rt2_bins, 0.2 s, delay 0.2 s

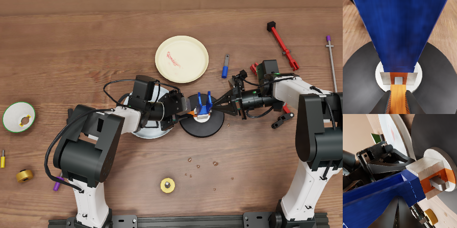R 342 -83 83, -5 94 -33, -34 -32 -88, 0. L 334 -9 40, 9 -87 -48, -100 -10 0, 14. Camera 36 40 917, 32 1 -95, -2 -100 -1

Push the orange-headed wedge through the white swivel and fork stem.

0 128 128 128 128 128 128 255 127 126 128 128 128 127 172
